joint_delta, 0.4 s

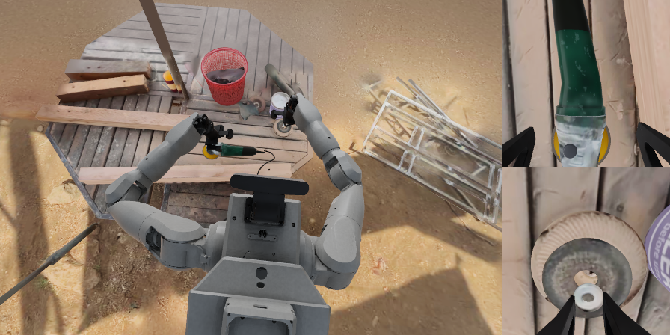R joints -53 -23 61 57 25 -21 79, 711 -110 65, -2 11 -99, 99 11 0, 23. L joints 28 54 -41 -104 -9 31 78, 511 226 147, -1 -35 -94, -100 1 1, 84. Camera -2 31 1299, 33 2 -94, 11 -99 2

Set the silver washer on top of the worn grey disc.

R500501500498498501499487 L500500500500500500500501
